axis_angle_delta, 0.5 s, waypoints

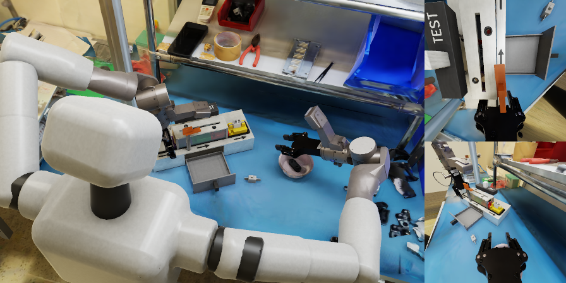R 507 -257 121, 28 85 -45, 95 -31 1, 40. L 408 77 82, 13 -8 -99, -83 -56 -6, 53. Camera -310 -292 1108, 60 19 -78, 31 -95 0

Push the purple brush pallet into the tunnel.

right position: 0.0 0.0 0.0; rotation: 0.22 -0.49 -0.84 0.1; gripper: 4.0
left position: -1.4 0.1 1.1; rotation: -0.87 0.44 -0.22 0.5; gripper: 5.3
